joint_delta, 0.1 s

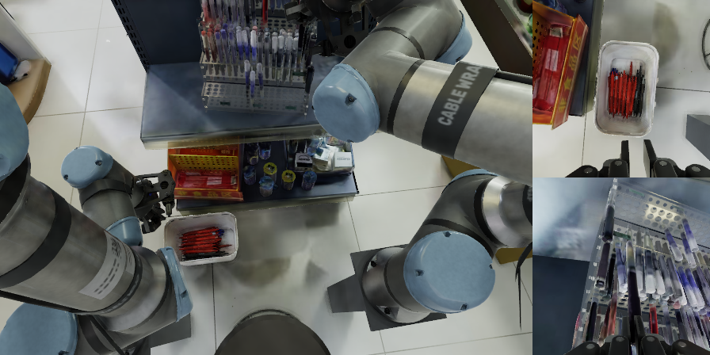R joints -50 -72 -127 -38 70 207, 496 -178 836, 61 7 -79, -12 99 0, 8. L joints -73 -97 -162 -11 85 104, 261 221 488, 2 -9 -100, -100 -6 -2, 16. Camera -21 -15 1250, 41 -6 -91, -15 -99 0

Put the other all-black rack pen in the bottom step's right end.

R532458464550457576492 L500500500500500500501
